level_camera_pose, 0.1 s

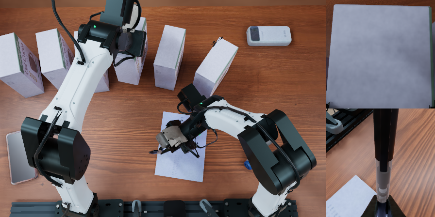R -5 850 145, -70 55 -45, -53 0 85, 10. L -101 704 436, 9 86 50, 98 2 -22, 62. Camera 911, -1 95 31, 100 1 0
R499712286430555455447500585010 L475676359509586550598502478062

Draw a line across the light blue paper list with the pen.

R500716286427552455447501585000 L474674357512586549597500476019
